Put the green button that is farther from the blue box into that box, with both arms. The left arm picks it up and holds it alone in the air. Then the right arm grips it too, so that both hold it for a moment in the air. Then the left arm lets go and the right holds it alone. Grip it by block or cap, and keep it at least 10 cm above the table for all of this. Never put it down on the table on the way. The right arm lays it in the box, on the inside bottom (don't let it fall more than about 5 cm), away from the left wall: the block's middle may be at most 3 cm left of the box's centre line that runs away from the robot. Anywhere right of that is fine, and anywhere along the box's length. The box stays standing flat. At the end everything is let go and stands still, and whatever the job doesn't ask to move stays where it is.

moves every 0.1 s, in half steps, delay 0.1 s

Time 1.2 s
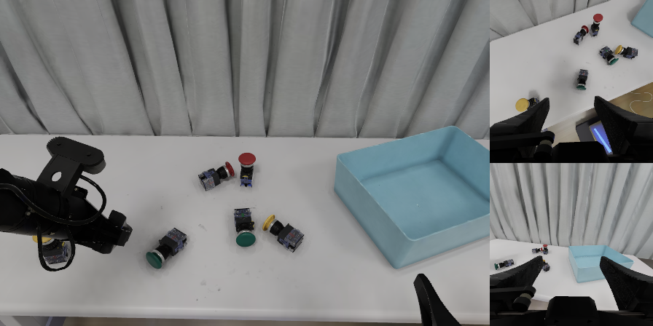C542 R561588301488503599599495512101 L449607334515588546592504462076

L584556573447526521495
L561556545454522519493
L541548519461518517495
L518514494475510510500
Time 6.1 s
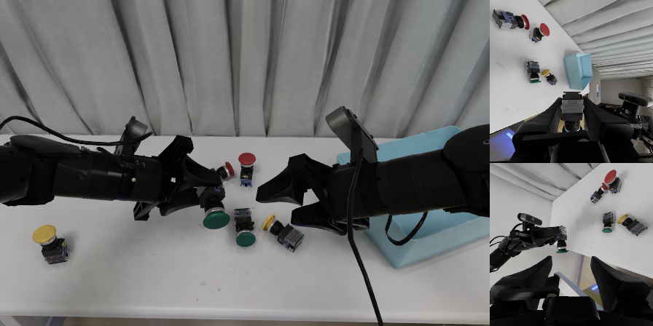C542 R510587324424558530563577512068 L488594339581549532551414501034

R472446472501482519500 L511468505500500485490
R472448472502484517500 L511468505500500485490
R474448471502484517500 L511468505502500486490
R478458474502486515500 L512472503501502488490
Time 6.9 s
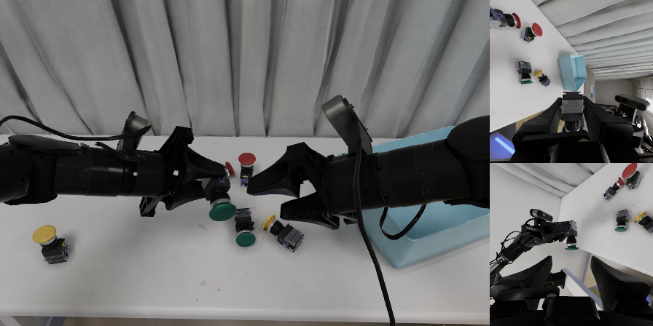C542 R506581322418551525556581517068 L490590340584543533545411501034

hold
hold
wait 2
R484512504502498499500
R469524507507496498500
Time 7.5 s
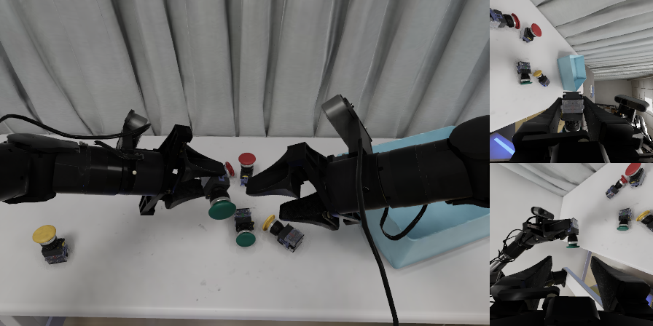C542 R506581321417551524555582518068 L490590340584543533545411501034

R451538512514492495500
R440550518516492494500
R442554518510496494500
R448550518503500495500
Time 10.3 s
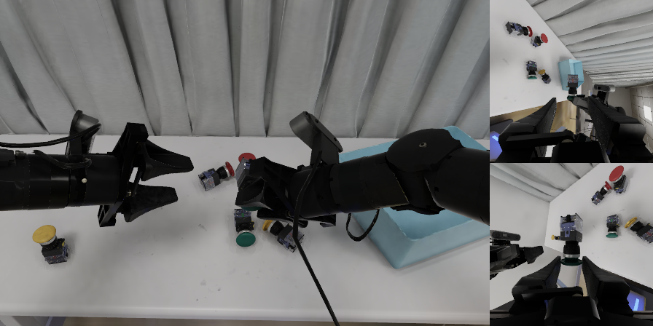C542 R504593331429562533567574508037 L478582331580541544543410506052

R649508578481568470490 L466504487497478503500
R652508583481570470490 L477512500497486503500
R652508583481570468490 L485516509499492506500
R652516583481570468490 L487516509499492506500
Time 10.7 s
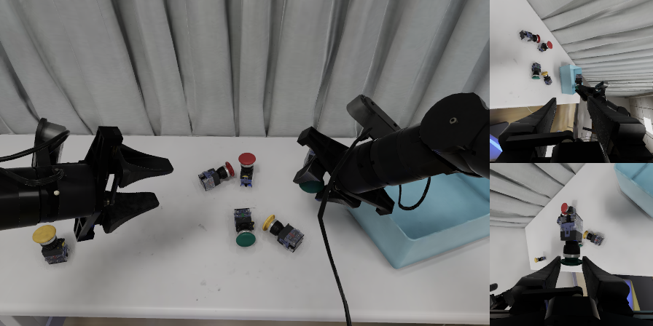C542 R526594342454577544575560473037 L474579327576540551541410510052

R654518583484570467490 L489516512499492506500
R656518584484570465490 L489516512499492506500
R658516586487570464490 L492514508499496504500
R658516584489570462490 L495510505
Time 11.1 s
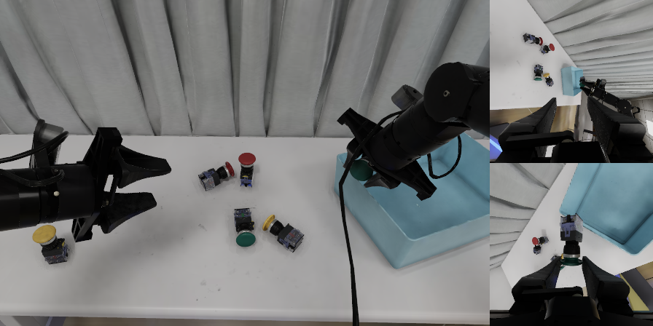C542 R548598353485590541567540438037 L473580328574541553542410511052

R659518582489568462490 L498506501
R657520580490566460490 L500506502
R635526568492554465490 L500504502
R615530552496544468490 L500504502
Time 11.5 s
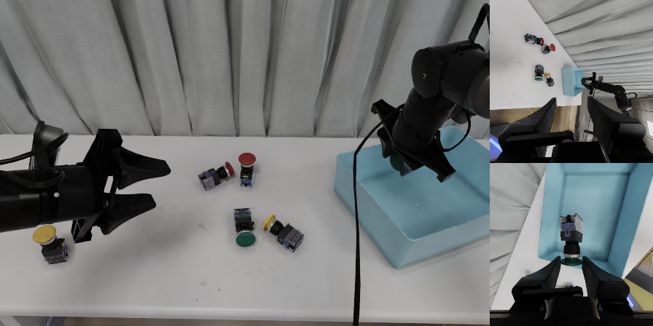C542 R569605365514595529544520413037 L472581328574542553543410511052

R578512533500526475490
R553492520505512481490
R538476512508502484490
R534470511510500484490
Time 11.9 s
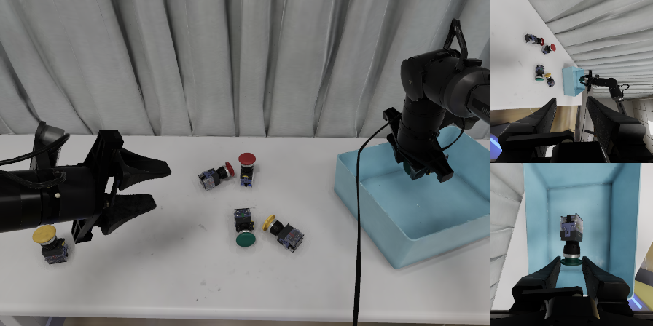C542 R576612369523595520532512406037 L472581328574542553543411511052

R535470509510500484490
R533470508510500486490
R529474507509500488490
R521478507509500490490
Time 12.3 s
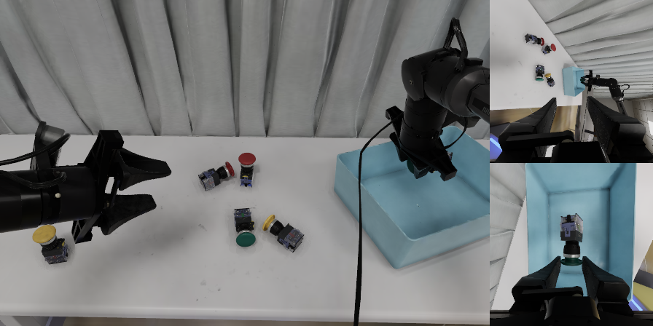C542 R578610370527594521532512406037 L472581328574542553543411511052

R513484507506498493490
R505494503
hold
hold
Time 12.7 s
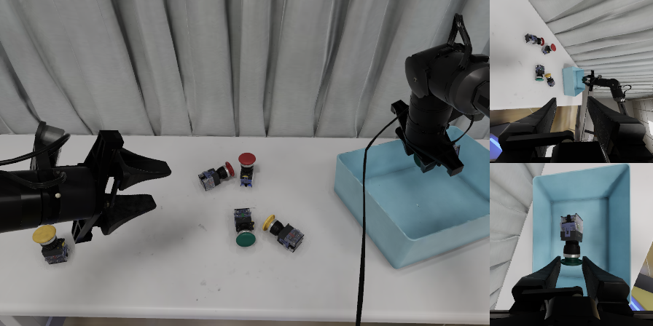C542 R581608371530592524532514406037 L472581328574542553543411511052

hold
hold
hold
hold
hold
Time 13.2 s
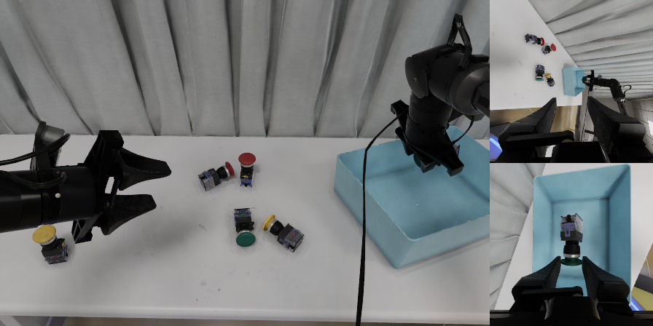C542 R581608371530592524533514407037 L472581328574542553543411511052

R509522504
R519546507
R519578507
R515604506500500500490
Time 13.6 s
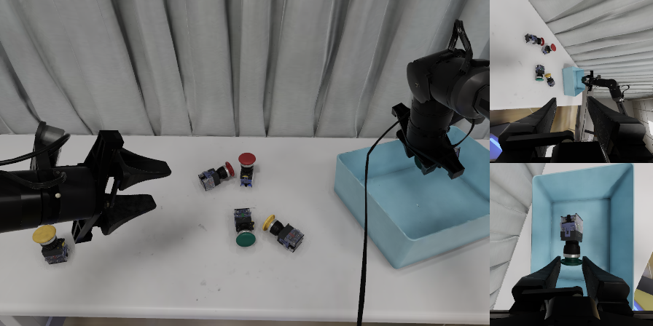C542 R582611371530592525534515407037 L472581328574542553543411511052

R507610504
R503604505
R501584504
R500572502
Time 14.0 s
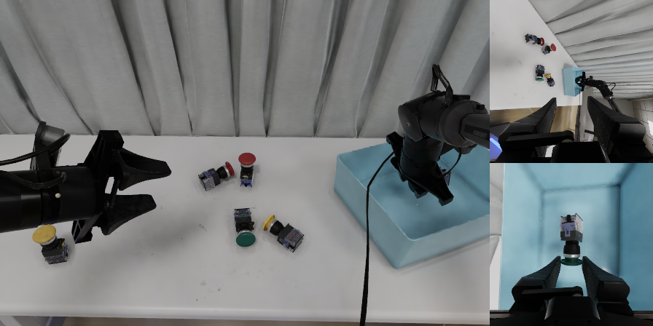C542 R584627371530592525535514407037 L472581328574542553543411511052

R500558500
R500548500
R500532498
R499522498
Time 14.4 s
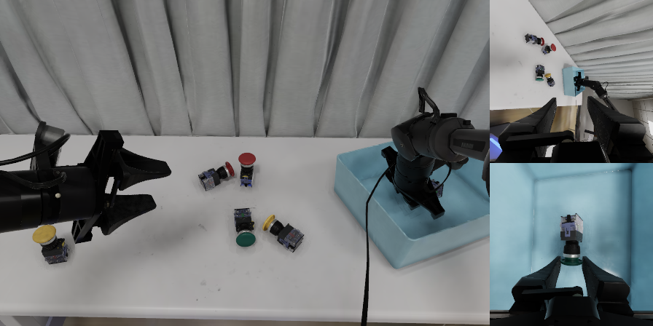C542 R584635372530592526535515407037 L472581328574542553543411511052

R499514496498502501522
R499514496498502501522
R499514496498502501518
R500514494
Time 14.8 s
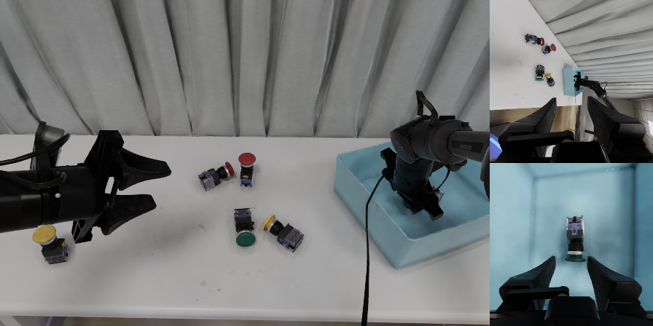C542 R584636372530592527535516408056 L472581328574542553543411511052

R500514494
R500514492495504503500
R500512494
R499508496
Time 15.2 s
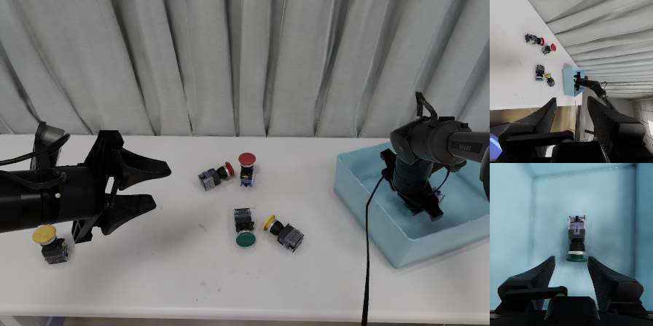C542 R584637372530592527535515408057 L472581328574542553543411511052

R499504496
hold
hold
R500468498
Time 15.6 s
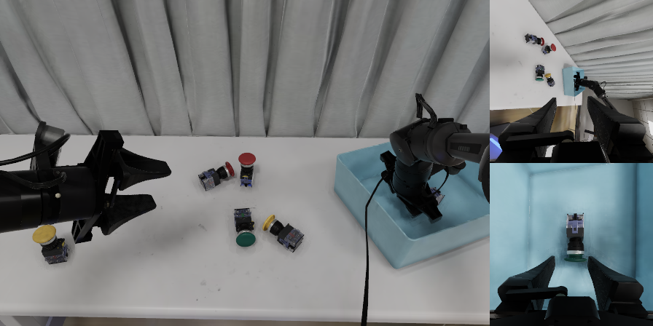C542 R584638371529592526534515407057 L472581328574542553543411511052

R500436500
R501384502
R500342506
R501346504
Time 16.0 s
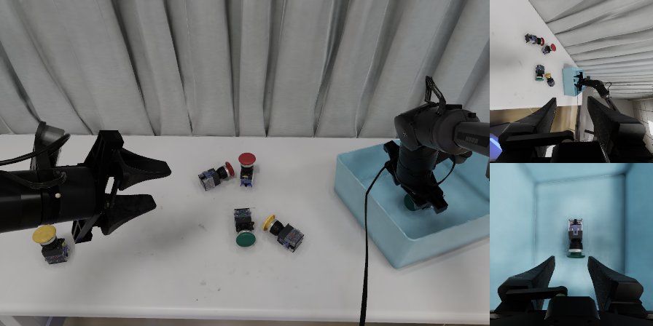C542 R584628371529593524533514407057 L472581328574542553543411511052

R500366500
R500420498
R500460498
R500482500
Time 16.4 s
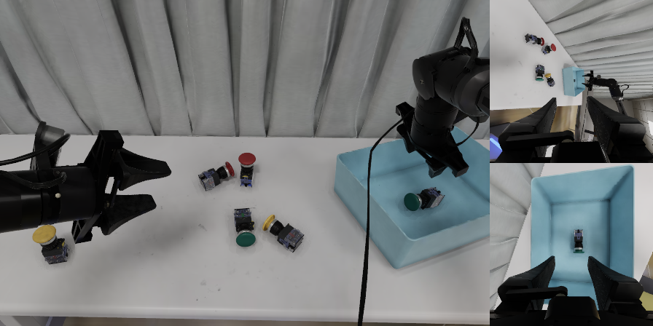C542 R584610372529593524533514407057 L472581328574542553543411511052

R501488502
R501488504
R501488504
R501488504
R501490504
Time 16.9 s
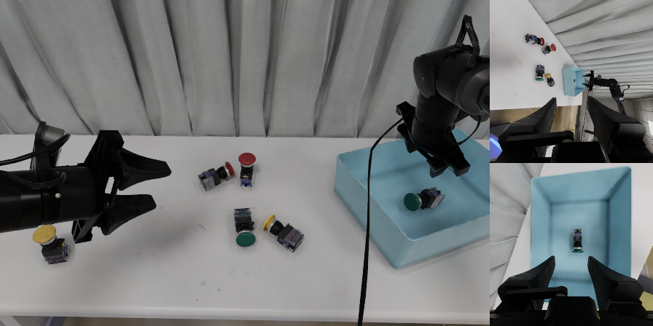C542 R584609371529593523533513407057 L472581328574542553543411511052

R501492504
R501496502
hold
hold
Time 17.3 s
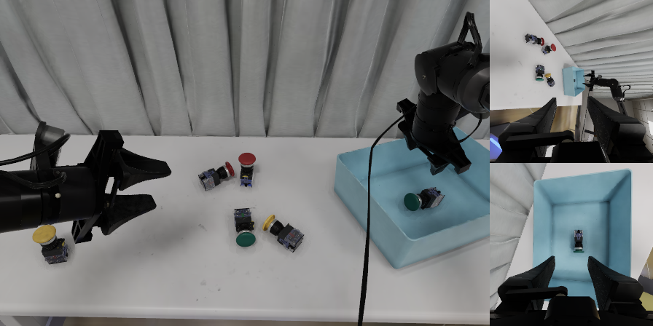C542 R584608372529593524534514407057 L472581328574542553543411511052

hold
hold
hold
hold
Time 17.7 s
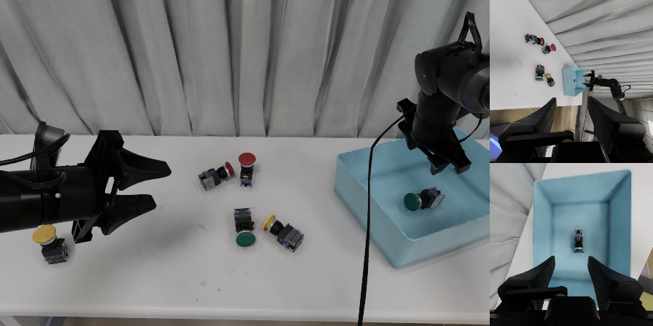C542 R584608372529593524534514407058 L472581328574542553543411511052

hold
hold
hold
hold
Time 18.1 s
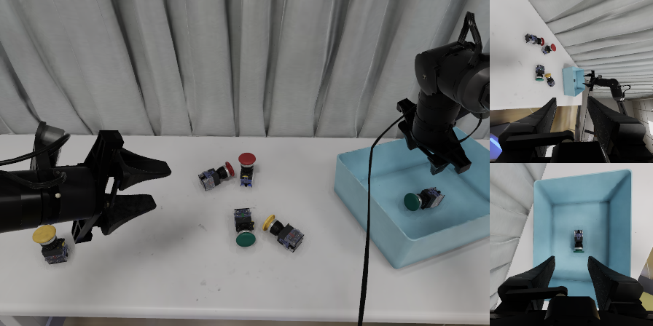C542 R584608372529593524534514407058 L472581328574542553543411511052

hold
hold
hold
hold
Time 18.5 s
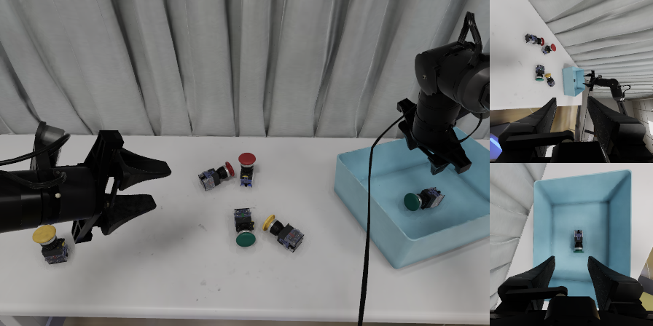C542 R584608372529593524534514407058 L472581328574542553543411511052

done
